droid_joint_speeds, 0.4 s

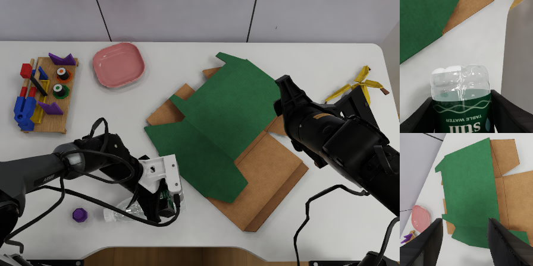R joints 43 67 -60 -25 55 109, 278 -162 280, 60 12 -79, -66 -48 -57, 46. L joints -31 100 -41 -46 42 77, 169 66 59, -21 -46 -86, -91 -22 35, 56. Camera -5 2 856, 39 -1 -92, 0 -100 1

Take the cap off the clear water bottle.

[0.52, 0.28, -0.12, -0.34, 0.02, 0.20, 0.57, 0.16, 0.06, -0.13, -0.05, 0.15, -0.33, 0.86]
